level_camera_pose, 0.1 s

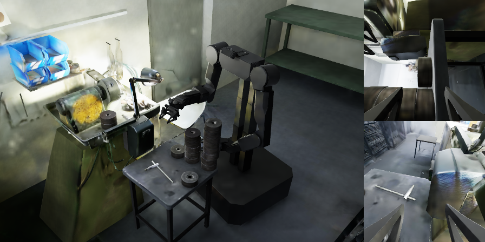R -109 1106 1631, -58 33 -75, -81 -12 57, 59. L 114 1309 1635, -100 0 -6, 0 100 0, 60. Camera 1332, 0 56 83, 100 0 0
R473776658442533425419488557059 L529827659400500494500600500060

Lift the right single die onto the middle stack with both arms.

R475788659454537419411489545063
